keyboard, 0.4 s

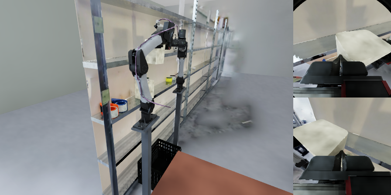R 106 48 1291, -100 -3 5, 5 -7 100, 0. L 33 38 1172, -58 6 81, 81 3 58, 0. Camera 522, 0 35 94, 100 0 0

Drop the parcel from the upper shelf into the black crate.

R> d5 f48 k2 l2 L> d8 f53 s2 k1 e1 l3
